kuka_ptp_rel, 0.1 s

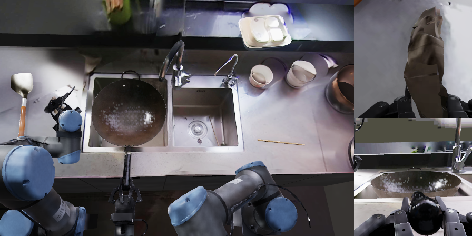R joints 24 -138 -93 -130 24 180, 158 117 259, 100 0 0, 0 -100 0, 36. L joints -92 -105 -142 -1 112 -44, 444 399 233, 36 36 -86, 71 -70 0, 33. Camera 0 0 1396, 36 -9 -93, -4 -100 8

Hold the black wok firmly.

R: GRIP(0.0)
L: PTP_REL {A1 0.00, A2 -0.15, A3 -0.01, A4 0.16, A5 0.00, A6 0.00}
L: GRIP(0.0)
